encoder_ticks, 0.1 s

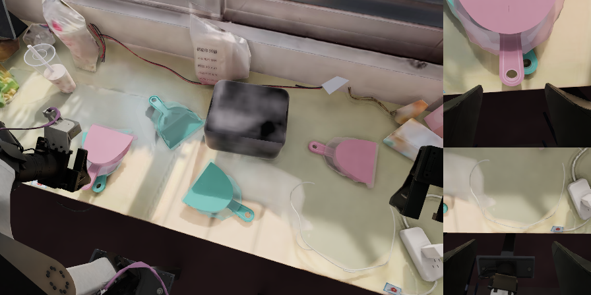R joints -12 85 110 -87 -5 -10, 271 -277 306, 48 -1 -88, -2 -100 0, 87. L joints 55 83 60 -51 24 54, 196 437 96, 47 -3 -88, -4 -100 1, 71. Camera 101 14 702, 41 12 -90, 28 -96 0
1912,3014,3305,1053,1990,1939,87,2678,2994,2726,1472,2321,2662,71

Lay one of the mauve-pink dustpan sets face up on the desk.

1912,3014,3305,1053,1990,1939,87,2691,3006,2718,1490,2344,2683,70
